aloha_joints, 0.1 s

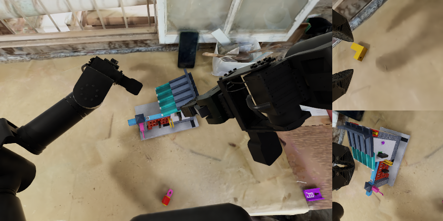R joints -105 -54 75 -123 10 -49 71, 365 -51 274, 34 36 -87, -56 82 12, 0. L joints -69 39 -75 -90 -49 22 -75, 648 226 55, 56 20 -81, -75 55 -38, 53. Camera 164 16 718, 40 -3 -91, -7 -100 0
[-1.201, 0.682, -1.312, -1.566, -0.857, 0.393, -1.304, 0.56, -1.828, -0.936, 1.311, -2.141, 0.166, -0.848, 1.235, 0.00]

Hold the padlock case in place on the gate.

[-1.284, 0.603, -1.463, -1.496, -0.997, 0.263, -1.390, 0.55, -1.828, -0.936, 1.311, -2.141, 0.166, -0.848, 1.235, 0.00]
